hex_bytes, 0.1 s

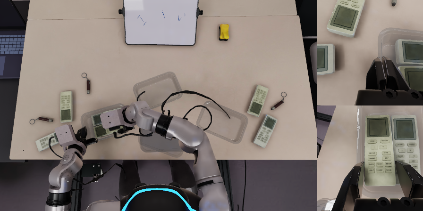R -167 802 96, -57 80 -18, -29 0 96, 43. L -295 811 84, -7 70 71, 95 -18 27, 2. Camera 846, -2 98 21, 100 2 0

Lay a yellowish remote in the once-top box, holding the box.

800800800800800800FFF800800800800800800FFF
